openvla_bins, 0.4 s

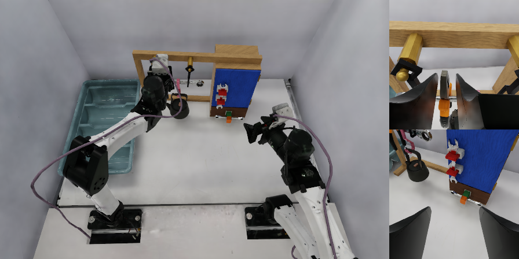R 212 -28 779, -42 -72 55, 91 -35 23, 68. L -115 -227 872, 4 -87 50, 100 3 -3, 27. Camera 942, 1 -53 -85

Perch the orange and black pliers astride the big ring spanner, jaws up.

128 128 128 128 128 128 189 125 156 115 127 127 128 75
